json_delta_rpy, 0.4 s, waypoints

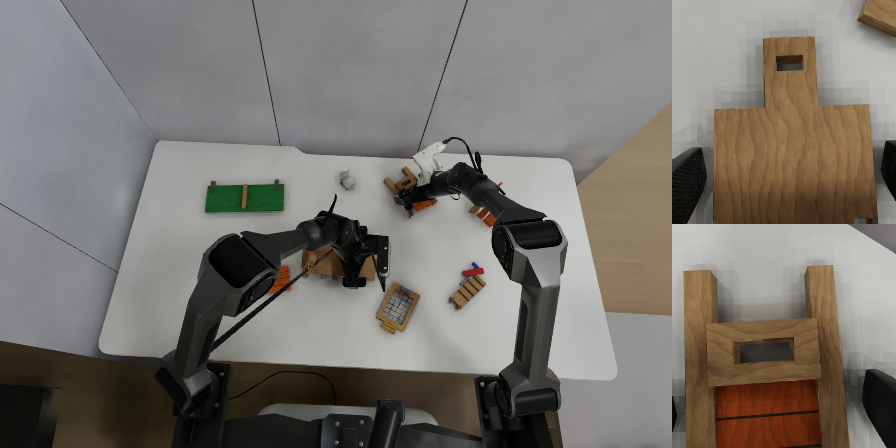R 511 -158 22, 35 35 -87, 61 -79 -7, 100. L 296 -23 21, 0 -31 -95, -100 2 -1, 100. Camera -32 36 968, 42 1 -91, 4 -100 1

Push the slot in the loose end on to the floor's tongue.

{"right": {"position": {"x": -0.1, "y": 0.8, "z": -0.1}, "rotation": {"roll": 0.0, "pitch": -0.6, "yaw": 0.0}, "grip": 0.69}, "left": {"position": {"x": -0.2, "y": -0.2, "z": -0.5}, "rotation": {"roll": 0.0, "pitch": 0.1, "yaw": 0.0}, "grip": 0.73}}
